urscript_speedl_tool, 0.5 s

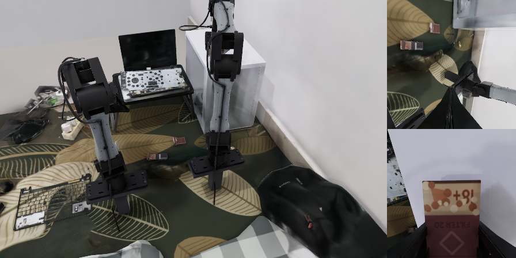R 102 529 1061, -1 93 37, 100 1 0, 52. L -246 630 798, 71 66 23, 63 -75 21, 0. Camera 942, 1 67 74, 100 -1 0

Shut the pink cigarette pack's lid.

speedl(in_tool([-0.001, 0.000, 0.000, 0.01, 0.00, 0.01]), a=5) # right
rq_move(125) # right
speedl(in_tool([0.000, 0.001, 0.000, 0.00, 0.00, 0.01]), a=5) # left
rq_move(255) # left
